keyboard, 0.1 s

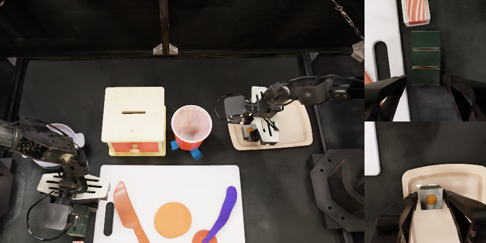R 191 839 384, -27 96 -2, -9 0 100, 42. L -227 842 180, -5 94 -33, -100 -2 10, 51. Camera 866, 2 90 44, 100 -2 0

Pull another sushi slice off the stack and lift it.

R> r3 x1 L> x30
